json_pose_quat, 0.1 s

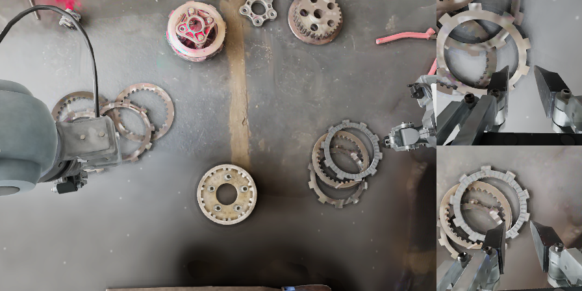R 452 -276 82, 1 0 -100, 36 -93 1, 27. L 292 222 47, 0 0 -100, -91 -41 0, 26. Camera 280 52 699, 15 -6 -99, 23 -97 10
{"right": {"position": [0.452, -0.276, 0.082], "rotation": [0.002, 0.983, 0.181, 0.004], "gripper": 0.027}, "left": {"position": [0.292, 0.222, 0.047], "rotation": [0.000, -0.839, 0.545, -0.001], "gripper": 0.026}}

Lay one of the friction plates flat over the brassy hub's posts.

{"right": {"rotation": [0.002, 0.983, 0.181, 0.005], "gripper": 0.025}, "left": {"position": [0.291, 0.222, 0.039], "rotation": [0.001, -0.839, 0.545, 0.000], "gripper": 0.025}}
